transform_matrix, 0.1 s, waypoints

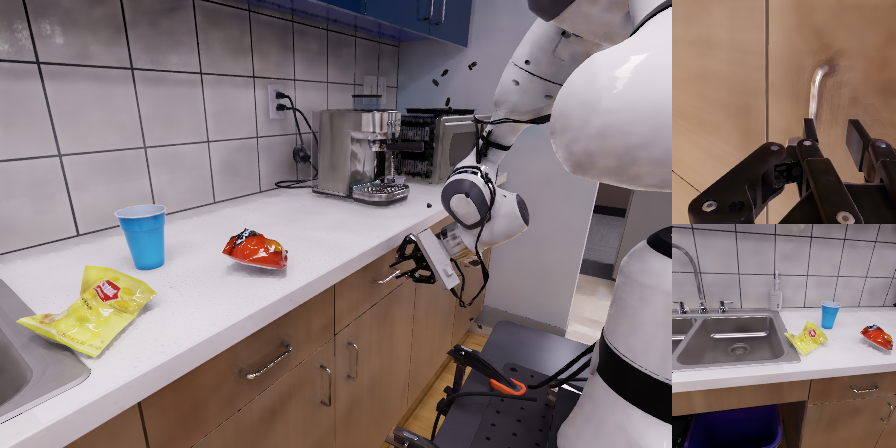R 466 -422 95, 79 -2 -61, 61 -1 79, 28. Camera 87 394 508, 55 -78 -31, -82 -58 0
matrix: 0.025 0.609 0.793 0.466 1.000 -0.015 -0.020 -0.422 -0.001 0.793 -0.609 0.095; gripper: 0.028

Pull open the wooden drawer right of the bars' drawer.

matrix: 0.042 0.615 0.788 0.485 0.999 -0.029 -0.031 -0.431 0.004 0.788 -0.616 0.069
